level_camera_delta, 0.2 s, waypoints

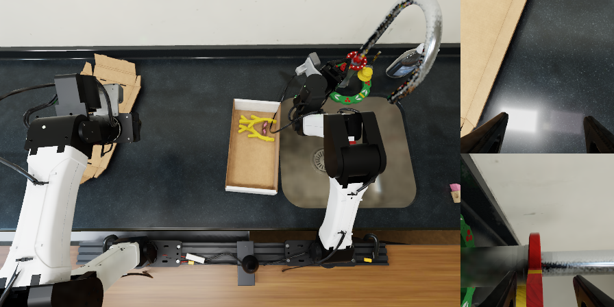R 342 665 457, 74 0 67, 0 -100 -1, 43. L -272 588 235, 0 91 42, 100 0 0, 61. Camera 780, -1 96 26, 100 1 0

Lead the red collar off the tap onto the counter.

R506503502498498500499 L500500500500500500499
